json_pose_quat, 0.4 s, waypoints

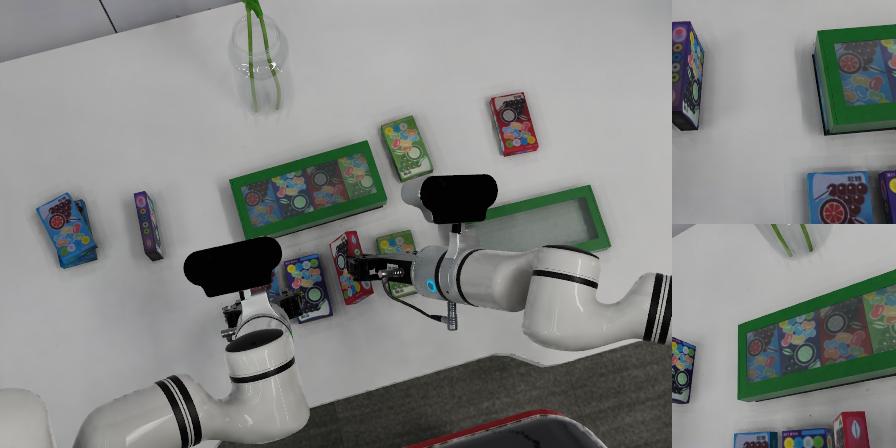R 342 -34 77, 39 43 -81, -2 -88 -48, 15. L 332 94 49, 38 -1 -93, -2 -100 0, 52. Camera 130 57 1077, 26 -7 -96, -27 -96 0
{"right": {"position": [0.342, -0.034, 0.077], "rotation": [0.239, -0.951, 0.058, -0.188], "gripper": 0.015}, "left": {"position": [0.332, 0.094, 0.049], "rotation": [0.003, 0.981, -0.012, 0.191], "gripper": 0.052}}

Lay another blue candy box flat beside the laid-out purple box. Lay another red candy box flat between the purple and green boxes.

{"right": {"position": [0.340, -0.028, 0.071], "rotation": [0.253, -0.946, 0.060, -0.192], "gripper": 0.008}, "left": {"gripper": 0.051}}
